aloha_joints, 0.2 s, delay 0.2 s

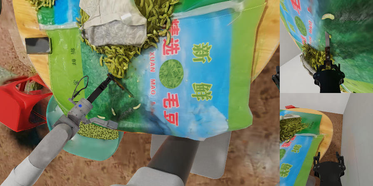R joints -3 15 22 -116 -14 54 50, 467 -339 151, 79 20 -57, 27 -96 3, 70. L joints 37 69 -2 -125 56 -3 -30, 361 268 47, 62 -29 -73, -42 66 -62, 19. Camera 524 -177 850, -23 35 -91, 5 -93 -37
[0.653, 1.203, -0.039, -2.175, 0.975, -0.048, -0.525, 0.27, -0.053, 0.256, 0.379, -2.017, -0.237, 0.934, 0.880, 1.00]

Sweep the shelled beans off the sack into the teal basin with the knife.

[0.654, 1.267, -0.062, -2.109, 0.974, -0.191, -0.418, 0.00, -0.053, 0.256, 0.379, -2.017, -0.237, 0.934, 0.880, 1.00]
